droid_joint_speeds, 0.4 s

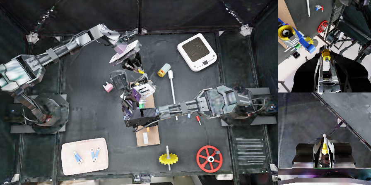R joints 9 38 -36 -61 113 57, 105 -7 245, 85 -29 -44, -11 72 -69, 3. L joints 37 9 3 -59 72 -29, 131 14 262, -52 -64 -56, 13 -71 70, 12. Camera -158 24 1053, 23 -1 -97, -4 -100 0

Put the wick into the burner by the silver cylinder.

[0.00, 0.00, 0.01, 0.00, -0.01, 0.01, 0.57, 0.00, 0.00, 0.00, -0.01, 0.00, 0.00, 1.00]
